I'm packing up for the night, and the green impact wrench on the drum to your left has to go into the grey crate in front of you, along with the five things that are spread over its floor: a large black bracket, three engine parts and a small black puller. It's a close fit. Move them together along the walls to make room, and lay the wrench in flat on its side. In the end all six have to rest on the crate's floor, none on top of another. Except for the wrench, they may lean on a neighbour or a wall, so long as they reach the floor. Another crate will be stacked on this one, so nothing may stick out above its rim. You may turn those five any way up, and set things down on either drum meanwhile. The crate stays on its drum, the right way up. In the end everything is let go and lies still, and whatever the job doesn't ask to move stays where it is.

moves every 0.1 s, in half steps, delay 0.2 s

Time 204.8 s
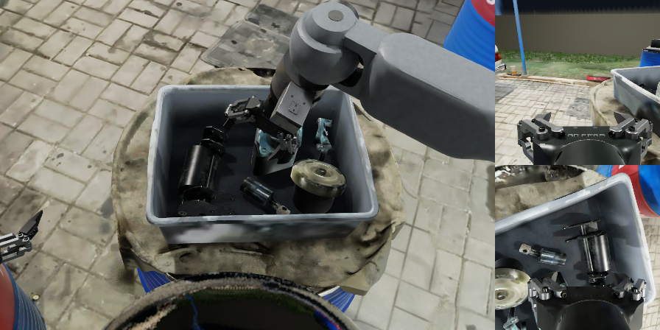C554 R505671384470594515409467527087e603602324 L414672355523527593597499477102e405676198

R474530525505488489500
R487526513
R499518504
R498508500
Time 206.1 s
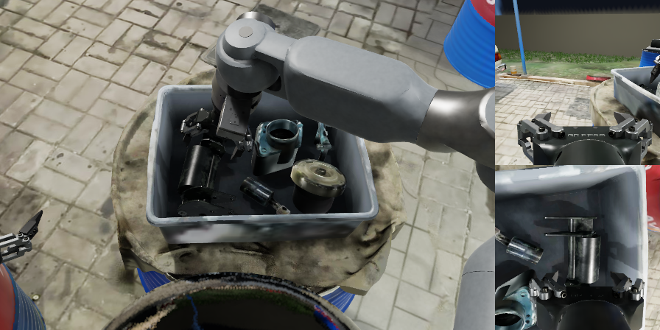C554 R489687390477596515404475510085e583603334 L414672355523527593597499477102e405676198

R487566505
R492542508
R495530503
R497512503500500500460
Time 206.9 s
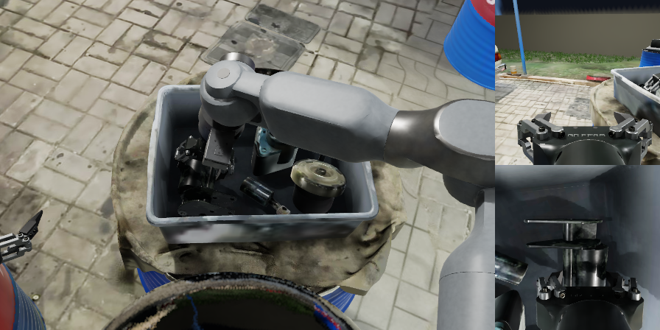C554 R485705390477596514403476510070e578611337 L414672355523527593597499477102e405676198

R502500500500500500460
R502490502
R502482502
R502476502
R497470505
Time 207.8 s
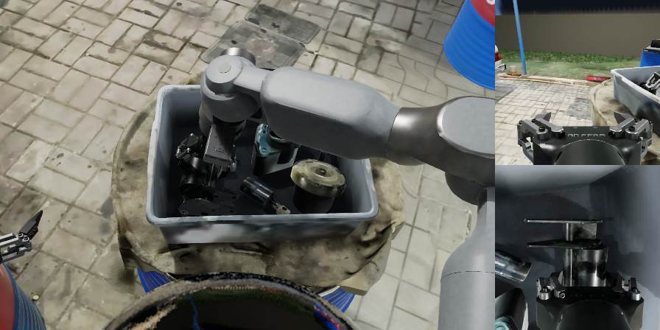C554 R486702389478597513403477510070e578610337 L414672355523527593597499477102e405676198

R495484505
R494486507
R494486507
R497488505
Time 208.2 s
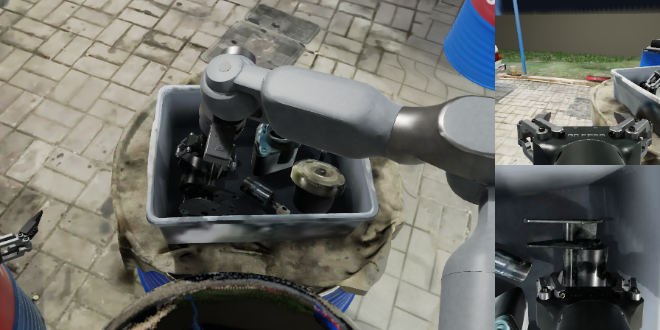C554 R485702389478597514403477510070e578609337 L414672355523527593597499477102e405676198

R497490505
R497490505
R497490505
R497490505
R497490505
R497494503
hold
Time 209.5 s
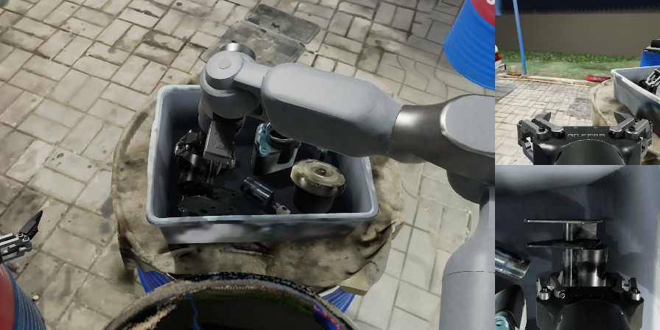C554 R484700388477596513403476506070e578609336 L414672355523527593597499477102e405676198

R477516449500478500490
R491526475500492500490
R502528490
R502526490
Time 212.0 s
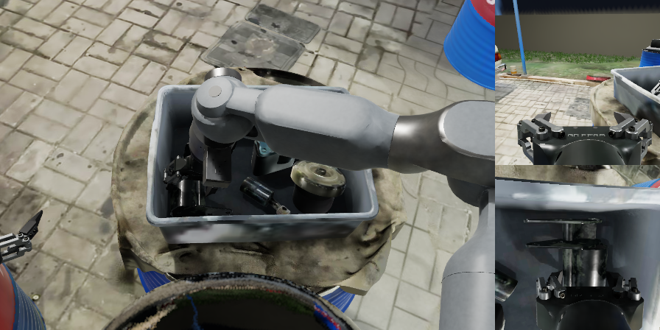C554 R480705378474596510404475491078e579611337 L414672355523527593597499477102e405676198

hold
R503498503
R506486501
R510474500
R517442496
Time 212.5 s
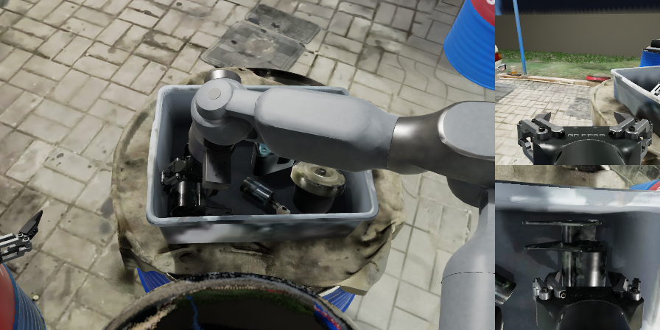C554 R480705378474596510404475491079e579610336 L414672355523527593597499477102e405676198

R522416493
R536398504504498499500
R553396510509498498500
R582422535517498498500
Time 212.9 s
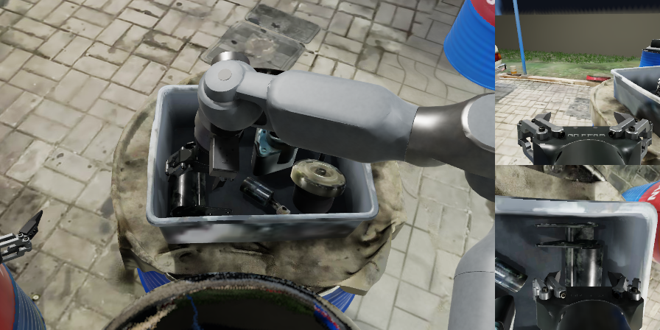C554 R484693377475596509403475491079e584605334 L414672355523527593597499477102e405676198

R601450550525494498500
R616472559527494498500
R618480558526494496500
R618484558526496496500
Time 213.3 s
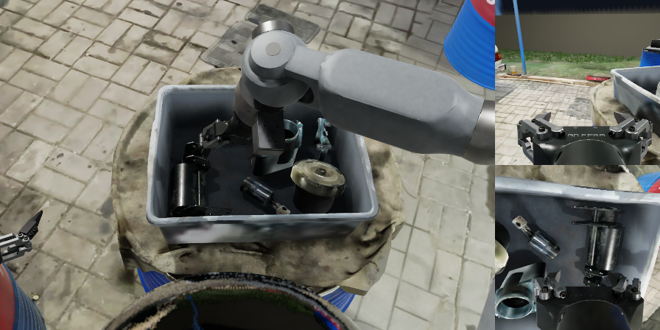C554 R504679387476594525404479483079e599599325 L414672355523527593597499477102e405676198

R612482559525494498500
R585498548519496498500
R560512541513498499500e529500474
R523522524506498499500e504488493
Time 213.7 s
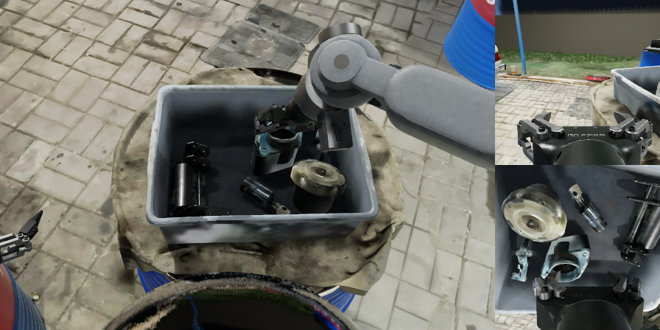C554 R526676400477589540404486476079e613601317 L414672355523527593597499477102e405676198

R512524519
R500514510
R501506504
hold
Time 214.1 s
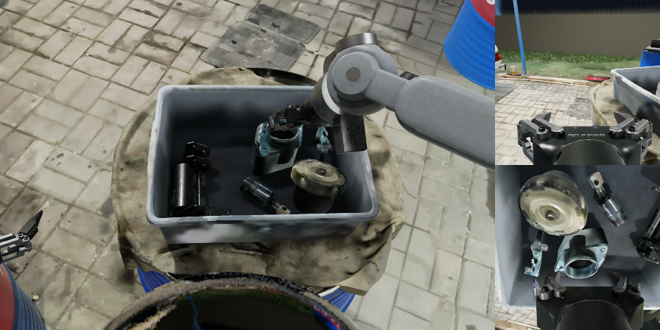C554 R528680403476587542404487474079e615601315 L414672355523527593597499477102e405676198

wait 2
R501510506
R499520512
R496536516
R493546523e477498519
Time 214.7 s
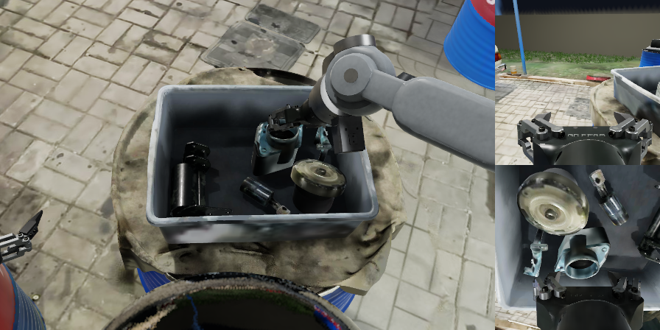C554 R528682404476587543404487475079e614602316 L414672355523527593597499477102e405676198

R494542517e476490517
R499526514
R500508508500500498460
R502502502500500498460
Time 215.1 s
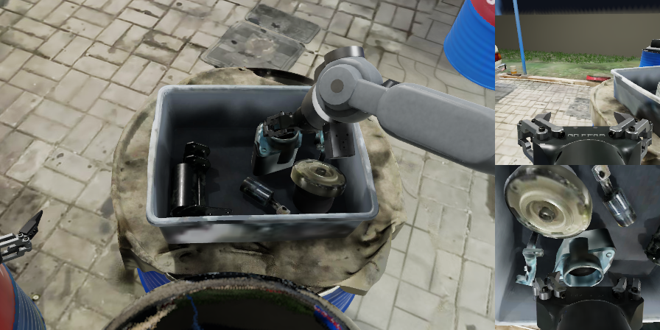C554 R527690408476587542404486475079e611602319 L414672355523527593597499477102e405676198

R502500500500500498460
R502500500500500498460
R502500500500500500460
R502492500
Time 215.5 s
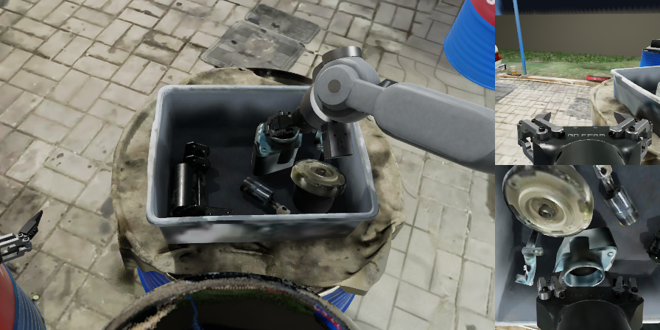C554 R526690408477588542404487474069e610602320 L414672355523527593597499477102e405676198

R502482500
R502476500
R501470504e493466494
R498468510e491462494
R497468512
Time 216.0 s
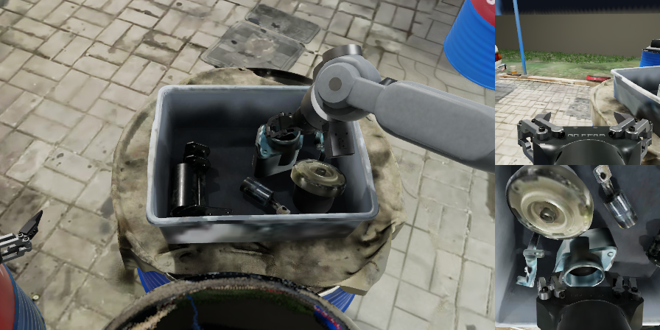C554 R527690407477589541404487475069e610601320 L414672355523527593597499477102e405676198

R496476509
R498482510
R498482508
R498482508
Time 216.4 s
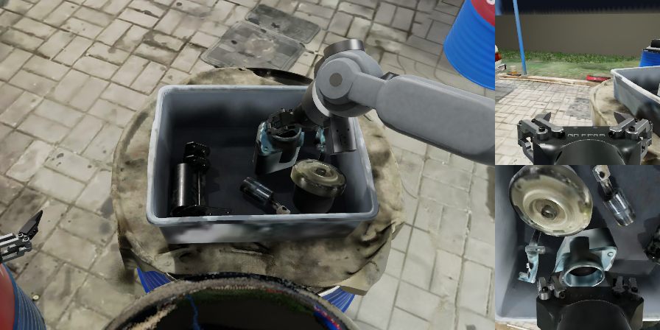C554 R527688407477588541404487474069e609597319 L414672355523527593597499477102e405676198

R496482509
R496482509
R498482510
R498482510
R498482510
R498482510
R498482510
R498486508
R497490505
R497494503
R500496502
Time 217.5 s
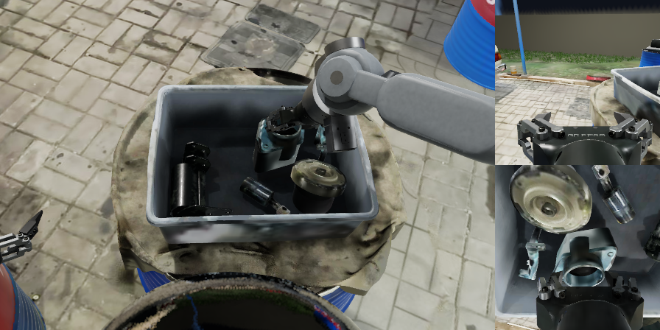C554 R527686408477588542404487474069e609596319 L414672355523527593597499477102e405676198

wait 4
R498486502
R500476500
R498446502
R498426502e491448486
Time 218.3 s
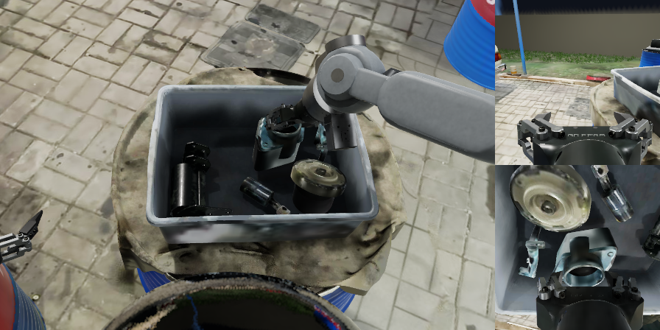C554 R527684408477588542404487474069e608594318 L414672355523527593597499477102e405676198

R473424508502502498490e470442497
R456436512502506498490
R419470514500508498490
R393486520500510498490
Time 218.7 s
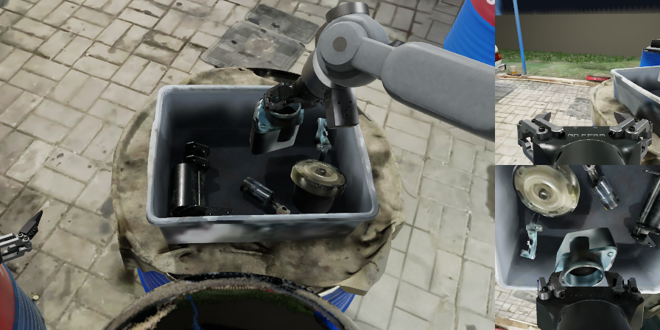C554 R523671409477588542404487476069e605587318 L414672355523527593597499477102e405676198

R374498520500510500490
R374504520500512500490
R397518519500512498490e396508540
R414532517500508498490
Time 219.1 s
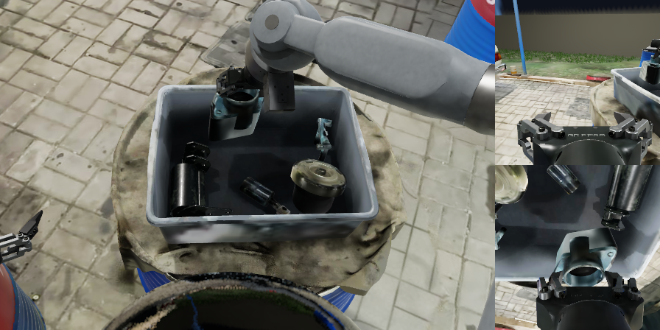C554 R501668412481588544402487484069e587584326 L414672355523527593597499477102e405676198

R454558512
R480574508500504500490
R501582504
R504580499e502556519
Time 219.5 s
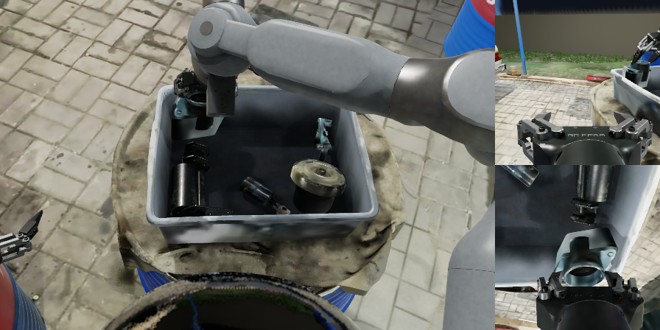C554 R485677415483587546402487489069e571589333 L414672355523527593597499477102e405676198

R503560497e505552515
R501544496
R498526498
R498522498
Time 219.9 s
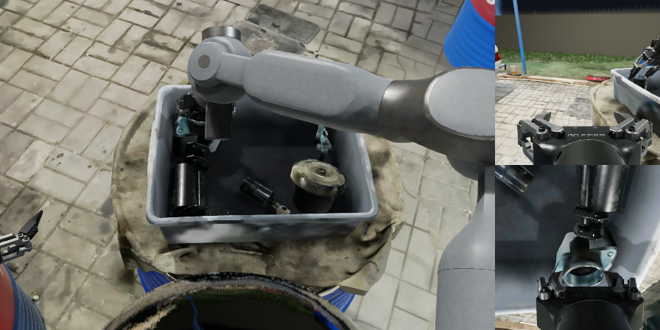C554 R486688415484587546401487489069e571596335 L414672355523527593597499477102e405676198

R500514498
R502510498e503516503
R502510498e503516503
R502510498
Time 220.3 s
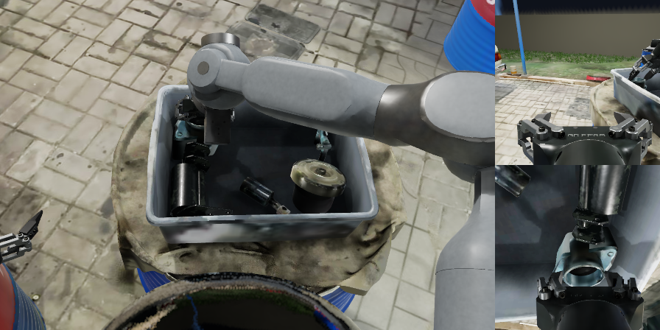C554 R485690415483587546401487489069e571598336 L414672355523527593597499477102e405676198

R504508499
R504508499
R504508499
R502508498
R502508498
R502508498
R502508498
R502508498
R502508498
R502508498498500498514
R502508498498500498509
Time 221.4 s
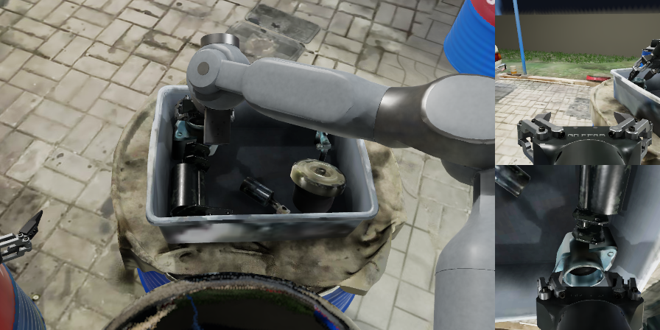C554 R485690415483587546401487489069e571600336 L414672355523527593597499477102e405676198

R504508499498500500506
R504510493
R504510493
R502512490
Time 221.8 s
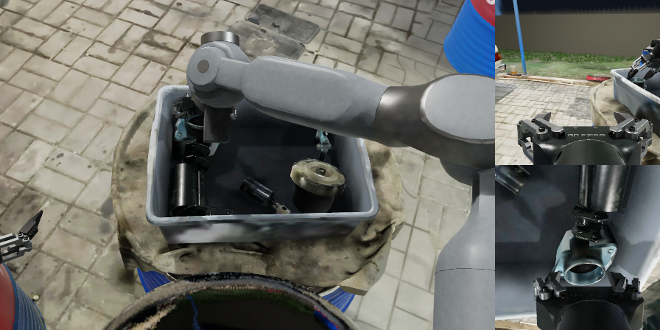C554 R485690416483587546401487490077e571600336 L414672355523527593597499477102e405676198

R504500484
R507490479
R516472473
R525464465498502498500
R561470469495506495492e551486485
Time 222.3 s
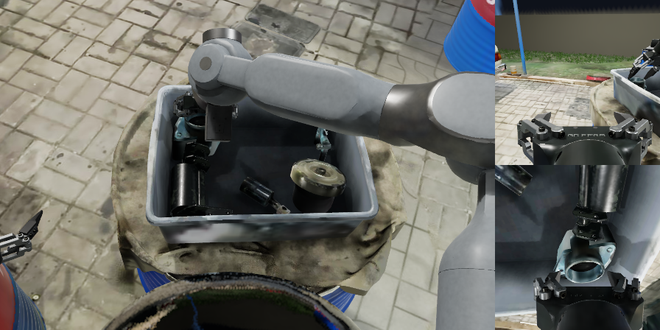C554 R486687414483587546401486490077e573598335 L414672355523527593597499477102e405676198

R591484470494510492492e564492480
R622494477492516492486
R629498474490516491489
R639502477490518490484
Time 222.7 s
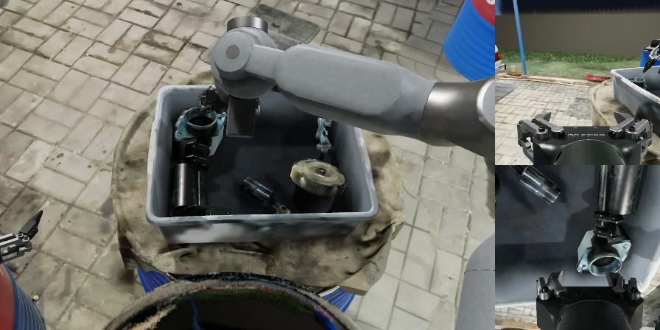C554 R500679410489588545401489497069e584594331 L414672355523527593597499477102e405676198

R639502477490518490489
R633502477490516491485
R630500479490516491490
R604514485492514492490
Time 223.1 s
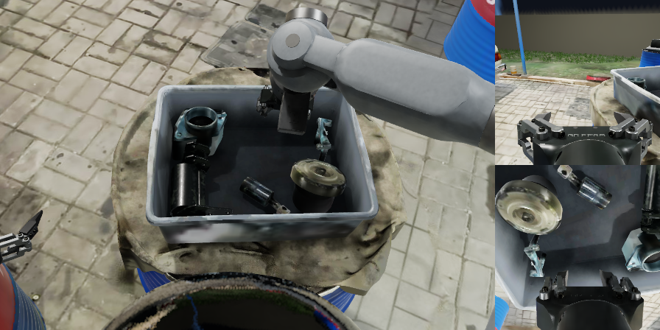C554 R531677407500591541401495512049e599592324 L414672355523527593597499477102e405676198

R576528493493510494494
R542538497495504495500
R520542501
R503532495
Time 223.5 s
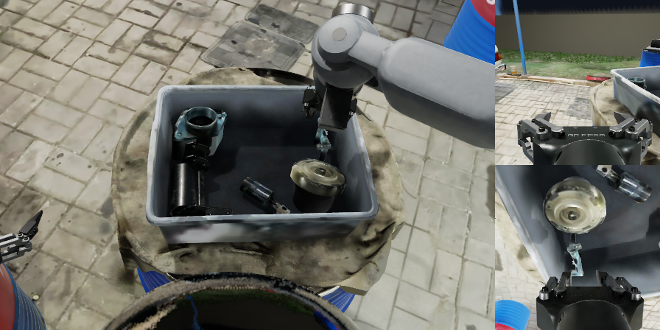C554 R546678407506592538402498520040e606592319 L414672355523527593597499477102e405676198

R502520492
R500512492
R500512492
R500512492
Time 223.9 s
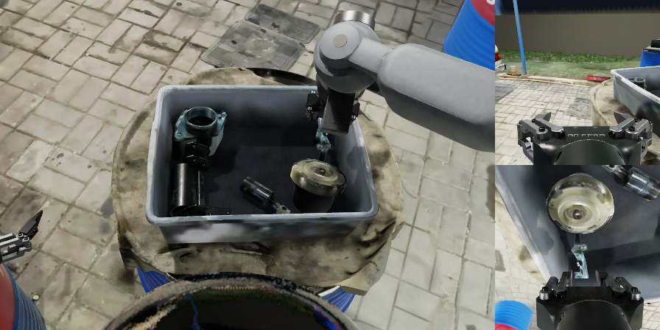C554 R547681408507592538402499520039e606593320 L414672355523527593597499477102e405676198

R500512492
R502512492
R502512490
R502510492
R500510492
R500510492
R502510492
R501508494
R501508494
R501508494
R501508494
R502508492
R499508494
R499506496
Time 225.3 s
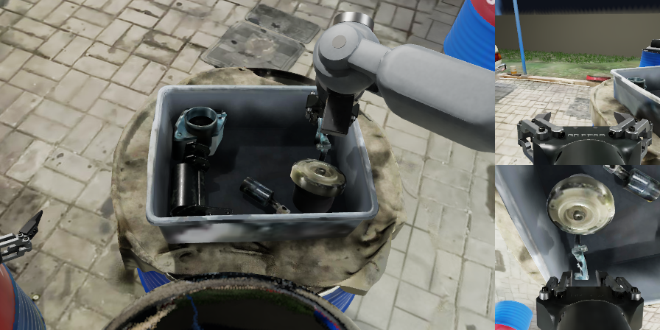C554 R547682407507593537402500520039e606594320 L414672355523527593597499477102e405676198

R501504496
R500502498
R500502498
R500502498
R501502496
R501502496
R500502498
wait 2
R502514502
R505524505
R506542512500498502500
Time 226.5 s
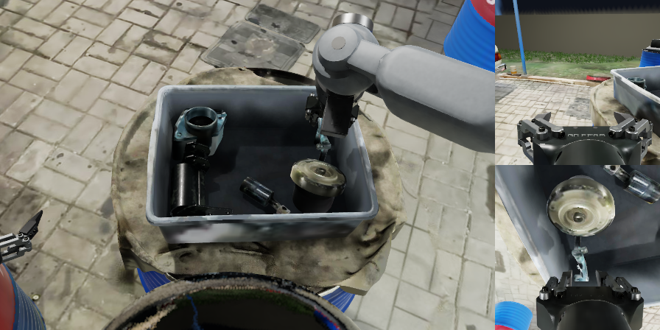C554 R547683407507593537402500520039e606594320 L414672355523527593597499477102e405676198

R506552518
R509546512
R505532507
R501514504500500500462
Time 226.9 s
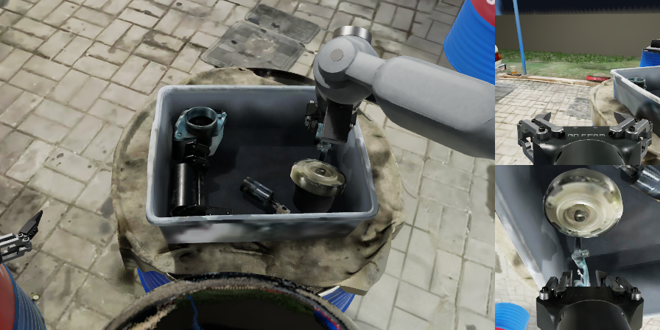C554 R548691410506593537402499519039e606597322 L414672355523527593597499477102e405676198

R502506502498500500462
R500500502500500500474
R500500500500500500478
R500500498500500500478
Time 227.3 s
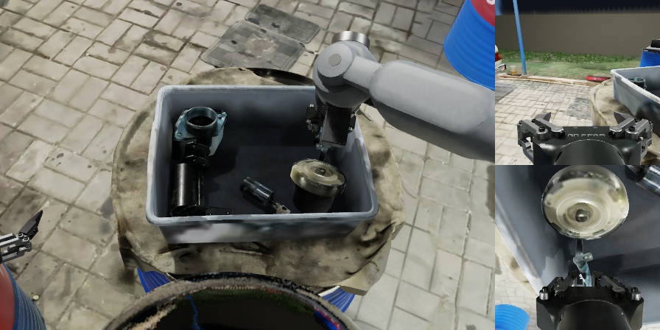C554 R549693410506593536402499519024e605599323 L414672355523527593597499477102e405676198

R500500500500500500478
R500490500
R500480498
R500472502
R500470502
R500480502
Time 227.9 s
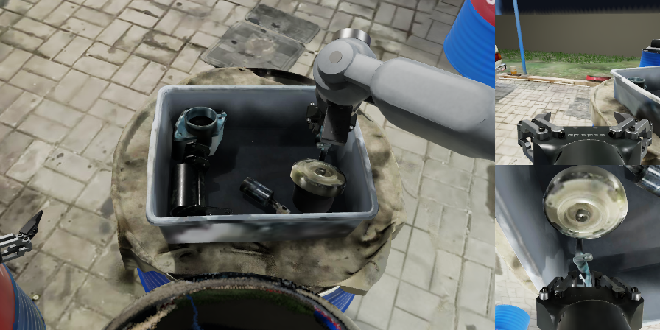C554 R549691410506593536402499519024e605598322 L414672355523527593597499477102e405676198

R500490502
hold
hold
hold
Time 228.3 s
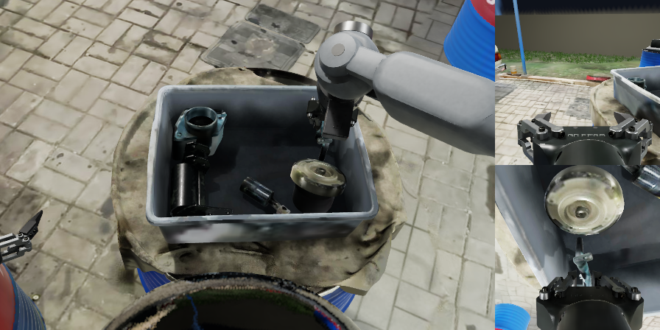C554 R549689410506593536402499519024e605597322 L414672355523527593597499477102e405676198

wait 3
R489498502
R479498503
R449500507500494500490
R430502509500492500490
R403502511500490500490
R390502514500490500490
